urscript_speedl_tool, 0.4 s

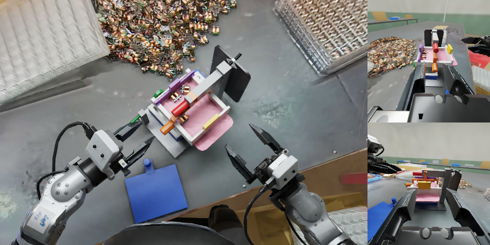R 112 564 135, -66 -7 75, 75 -5 65, 58. L -77 554 145, 71 21 67, 68 1 -73, 33. Camera 718, 0 96 28, 100 0 0

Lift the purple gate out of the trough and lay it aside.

speedl(in_tool([-0.061, -0.030, 0.022, 0.00, 0.49, 0.09]), a=5) # right
rq_move(71) # right
speedl(in_tool([0.032, -0.099, 0.151, 0.01, -0.70, 0.04]), a=5) # left
rq_move(147) # left
